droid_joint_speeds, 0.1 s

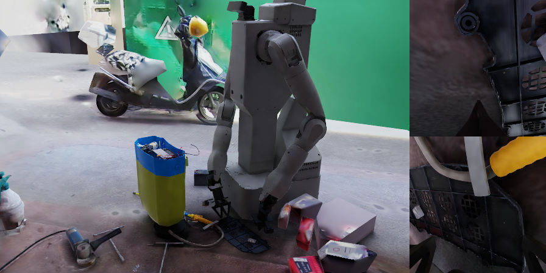R joints -13 -2 67 34 -73 -28 6, 257 142 57, -9 58 -81, 7 -81 -58, 89. L joints -25 18 -8 -61 116 17 -35, 115 300 35, 2 -27 -96, 100 -5 3, 0. Camera 942 1776 1176, -31 -89 -34, -94 33 0

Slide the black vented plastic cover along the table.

[0.00, 0.00, 0.00, 0.00, 0.00, 0.00, 0.00, 0.01, 0.09, -0.04, -0.01, 0.26, -0.02, 0.05, 0.14, 1.00]
